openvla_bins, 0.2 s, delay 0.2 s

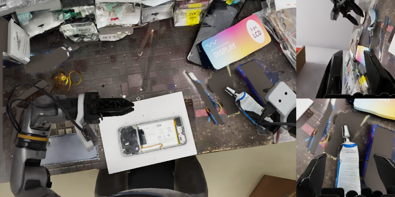R 261 9 784, -47 -30 83, 68 -73 12, 64. L -42 18 709, 100 -3 6, -5 35 94, 26. Camera 852, -1 -17 -99

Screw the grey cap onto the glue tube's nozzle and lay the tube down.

128 128 128 128 128 128 204 128 128 128 128 128 128 85
